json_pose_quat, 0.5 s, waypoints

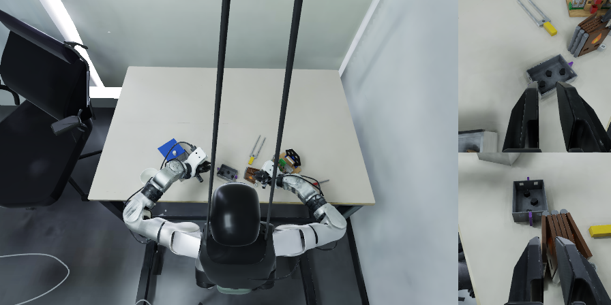R 296 -85 73, 42 77 -48, 87 -49 -1, 11. L 311 93 127, 46 -68 -57, -82 -57 1, 14. Camera -163 33 1019, 51 -1 -86, 1 -100 2
{"right": {"position": [0.296, -0.085, 0.073], "rotation": [0.264, -0.742, -0.433, -0.439], "gripper": 0.011}, "left": {"position": [0.311, 0.093, 0.127], "rotation": [0.219, 0.787, -0.409, 0.406], "gripper": 0.014}}

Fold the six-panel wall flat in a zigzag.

{"right": {"position": [0.293, -0.088, 0.076], "rotation": [0.264, -0.746, -0.432, -0.433], "gripper": 0.010}, "left": {"position": [0.312, 0.093, 0.127], "rotation": [0.218, 0.788, -0.408, 0.406], "gripper": 0.015}}
